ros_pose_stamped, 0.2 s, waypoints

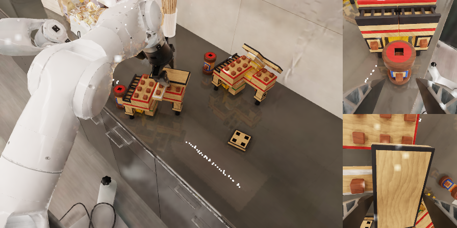R 584 43 179, 34 -8 -94, 79 57 24, 64. L 439 222 80, 34 -62 -71, -88 -48 0, 43. Camera 133 -458 807, 42 46 -78, 74 -67 0
right_pose: {position: {x: 0.5840, y: 0.0428, z: 0.1787}, orientation: {x: 0.461, y: 0.869, z: 0.045, w: 0.173}}
right_gripper: {position: 0.0636}
left_pose: {position: {x: 0.4387, y: 0.2223, z: 0.0798}, orientation: {x: 0.795, y: -0.470, z: 0.329, w: 0.195}}
left_gripper: {position: 0.0428}

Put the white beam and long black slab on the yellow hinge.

right_pose: {position: {x: 0.5799, y: 0.0482, z: 0.1772}, orientation: {x: 0.460, y: 0.870, z: 0.046, w: 0.172}}
right_gripper: {position: 0.0225}
left_pose: {position: {x: 0.4387, y: 0.2224, z: 0.0797}, orientation: {x: 0.795, y: -0.470, z: 0.330, w: 0.195}}
left_gripper: {position: 0.0440}
